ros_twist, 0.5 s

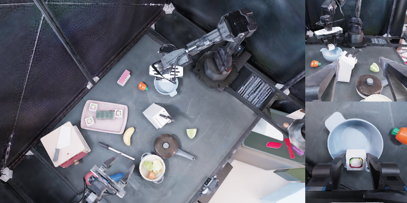R 149 -239 82, 3 -9 -100, 80 59 -3, 36. L 7 173 281, 2 -100 -1, -100 -2 9, 59. Camera -121 151 1301, 19 -21 -96, -75 -66 -1

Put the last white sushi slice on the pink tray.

right_twist: {linear: {x: 0.000, y: 0.000, z: -0.002}, angular: {x: 0.00, y: 0.00, z: 0.00}}
right_gripper: {position: 0.017}
left_twist: {linear: {x: 0.000, y: 0.000, z: 0.000}, angular: {x: 0.00, y: 0.00, z: 0.00}}
left_gripper: {position: 0.059}
